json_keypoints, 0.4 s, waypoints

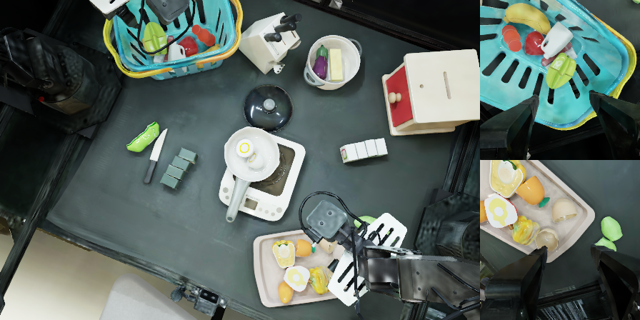R -110 -206 119, 0 0 -100, 94 -33 0, 46. L 159 302 182, 0 0 -100, -94 35 0, 55. Camera -108 14 706, 14 5 -99, 37 -93 1
{"right": {"points": [-109.7, -206.0, 238.8, -140.4, -195.2, 118.7, -78.6, -217.1, 118.8]}, "left": {"points": [158.5, 302.9, 302.1, 123.3, 315.4, 182.1, 193.8, 289.4, 182.2]}}

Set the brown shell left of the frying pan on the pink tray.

{"done": true}
